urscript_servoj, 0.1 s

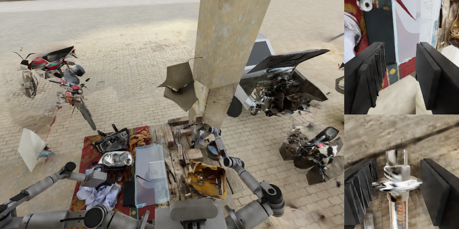R joints 161 -88 -44 -22 -2 77 -79, 616 -166 14, 15 39 -91, 97 -25 5, 42. L joints 164 23 -131 -112 -139 49 11, 255 468 187, 7 -64 -77, 6 -76 64, 30. Camera -122 73 1206, 70 -4 -72, -7 -100 -1
servoj([2.8088, -1.5304, -0.7738, -0.3762, -0.0329, 1.3513, -1.3725]) # right
rq_move(107) # right
servoj([2.8663, 0.3956, -2.2795, -1.9497, -2.4262, 0.8626, 0.1933]) # left
rq_move(150) # left

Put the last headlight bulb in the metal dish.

rq_move(132) # right
rq_move(153) # left
